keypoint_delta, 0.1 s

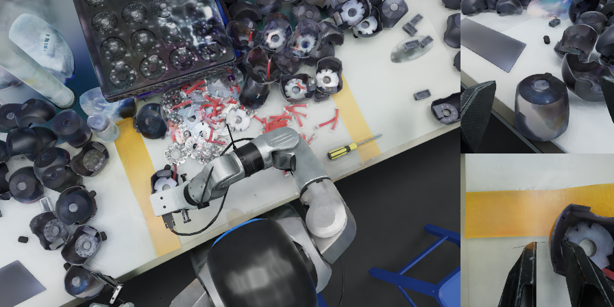R -141 898 32, -58 79 -20, -33 0 94, 18. L -317 863 -162, -87 25 43, 44 0 90, 81. Camera 958, 0 99 17, 100 0 0

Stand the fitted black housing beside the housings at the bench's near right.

R489517497500500505503500496 L500500500502500504498500496
